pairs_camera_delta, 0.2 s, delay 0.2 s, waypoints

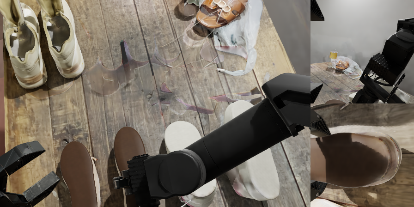R -52 192 934, -10 17 98, -97 18 -14, 74. L -182 98 682, 74 -54 40, 3 62 79, 108. Camera 964, 0 -40 -92

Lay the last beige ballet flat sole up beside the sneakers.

R: position x=+0 y=+4 z=+8 rotation rx=-0.1 ry=+0.0 rz=+0.1 grip=+22 | L: position x=+0 y=+0 z=+0 rotation rx=+0.1 ry=-0.3 rz=+0.1 grip=-1
